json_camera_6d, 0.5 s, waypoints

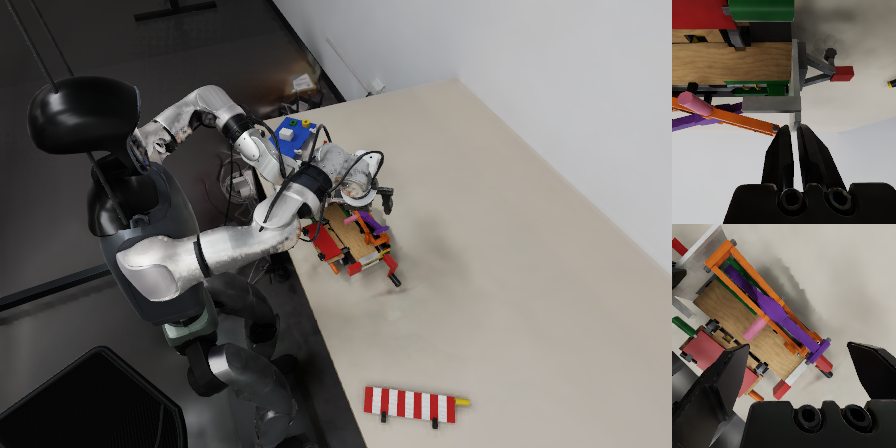R 65 -30 860, 24 32 92, 95 12 -29, 81. L -21 -84 953, 63 16 76, -50 -67 55, 4. Camera 792, 0 -64 -77
{"right": {"position": [0.065, -0.030, 0.860], "rotation": [0.200, -0.941, 0.273, 0.950, 0.118, -0.287], "gripper": 0.081}, "left": {"position": [-0.021, -0.084, 0.953], "rotation": [-0.600, 0.725, 0.337, -0.498, -0.669, 0.552], "gripper": 0.004}}

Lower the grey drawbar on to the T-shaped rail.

{"right": {"position": [0.065, -0.030, 0.860], "rotation": [0.200, -0.941, 0.274, 0.950, 0.118, -0.288], "gripper": 0.082}, "left": {"position": [-0.021, -0.076, 0.964], "rotation": [-0.601, 0.724, 0.338, -0.498, -0.670, 0.550], "gripper": 0.000}}
